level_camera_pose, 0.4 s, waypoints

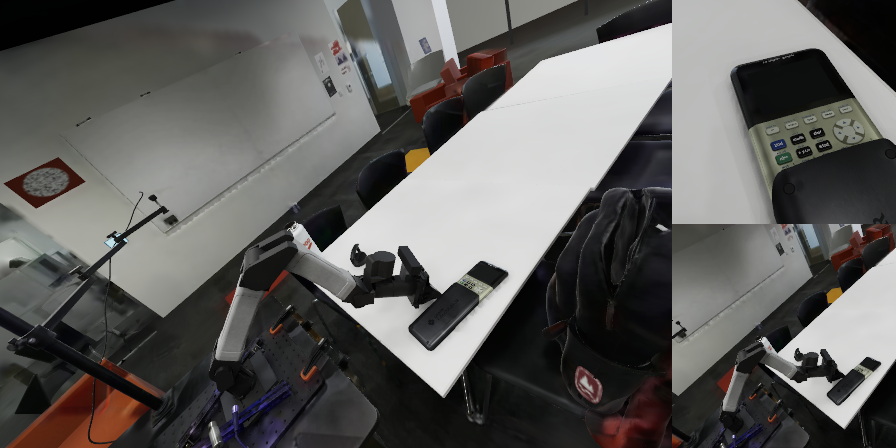R 3 606 500, 85 51 12, 14 1 -99, 0. Camera 618, -24 45 86, 88 47 0
R501652375585551512514501401000

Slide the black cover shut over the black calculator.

R501648370585551510512500401000
